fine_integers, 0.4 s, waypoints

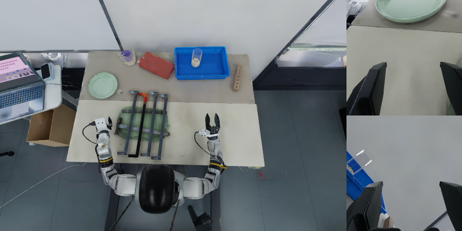R 356 -246 173, 92 14 36, -22 -57 79, 55. L 333 362 98, 85 32 -42, 28 -95 -15, 51. Camera 74 -50 1030, 30 1 -95, 5 -100 0
35605,-24584,17263,12291,8085,19476,5541,33335,36172,9799,-24225,-2302,-15027,5062

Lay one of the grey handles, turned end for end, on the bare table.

32481,-18436,20350,5688,12492,19220,5518,33894,30431,10556,-26022,-1281,-14644,5000
